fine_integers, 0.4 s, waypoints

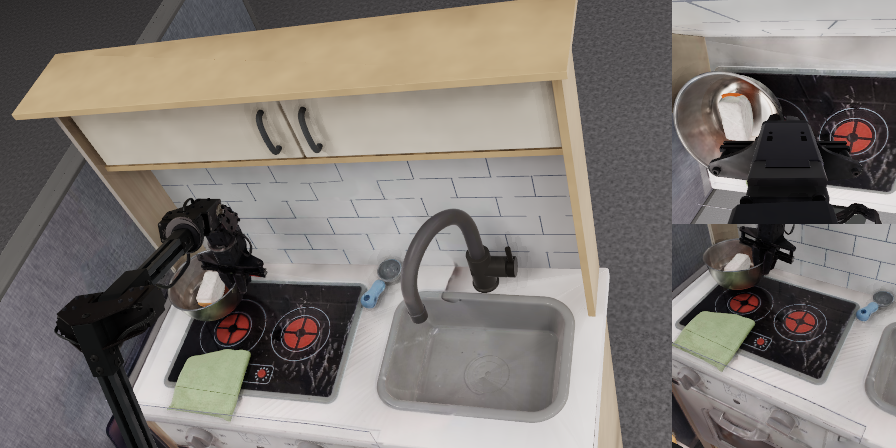R 369 101 134, -2 14 -99, 3 -99 -14, 6. Camera -188 -513 957, 57 42 -70, 28 -91 -31
36904,10142,13419,-29975,-465,242,580

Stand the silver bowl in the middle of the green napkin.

28337,8451,14370,-29761,-343,168,0
